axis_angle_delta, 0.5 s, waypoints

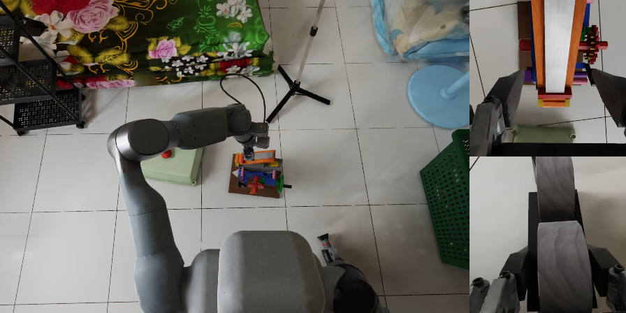R 68 -395 48, 67 23 -71, 33 -94 0, 48. L 474 -28 342, -3 -24 -97, -99 11 0, 63. Camera 59 51 1515, 32 0 -95, 0 -100 0

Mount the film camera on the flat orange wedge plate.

right position: 0.3 0.0 1.8; rotation: 0.38 -0.03 -0.93 0.4; gripper: 3.4
left position: -0.8 -0.3 -0.1; rotation: -0.63 -0.72 0.30 6.7; gripper: 6.7
